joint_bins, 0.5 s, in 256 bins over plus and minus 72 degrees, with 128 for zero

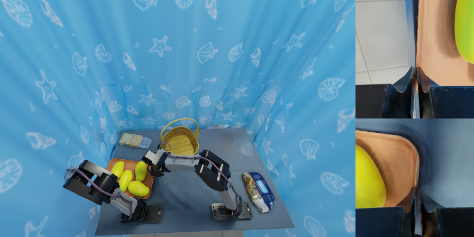R joints 63 118 80 -29 8 67, 198 182 25, 30 28 -91, -5 -95 -30, 5. L joints 68 102 66 -54 27 68, 154 485 50, 43 -17 -89, -3 -98 18, 4. Camera -122 57 893, 66 -2 -75, -3 -100 1

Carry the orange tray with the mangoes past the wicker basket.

128 128 128 128 128 128 0 128 127 128 129 128 128 0
